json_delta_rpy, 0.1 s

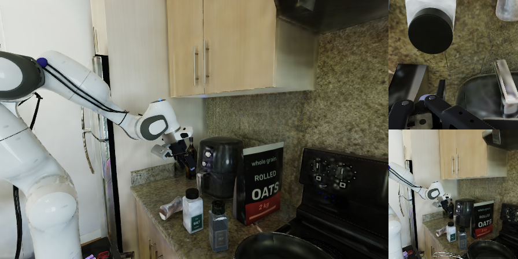R 488 0 228, 38 -4 -92, 9 100 0, 89. Camera 25 -647 530, 61 78 -14, 79 -62 -2

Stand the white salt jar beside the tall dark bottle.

{"arm": {"position": {"x": -4.3, "y": -6.3, "z": -0.9}, "rotation": {"roll": 0.0, "pitch": 0.0, "yaw": -0.4}}}
